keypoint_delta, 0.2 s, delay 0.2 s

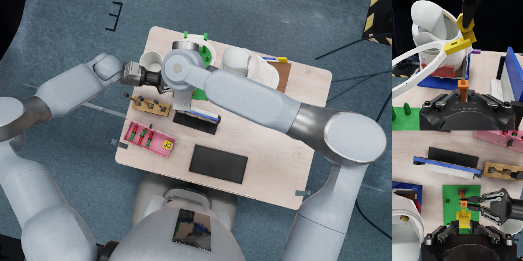R -22 869 208, 2 98 18, -99 0 11, 20. L -24 996 209, 90 42 -10, -10 -1 -99, 12. Camera 1138, 0 100 5, 100 0 0

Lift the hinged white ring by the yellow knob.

R500500500480500502520500497 L502504497503499512500499488
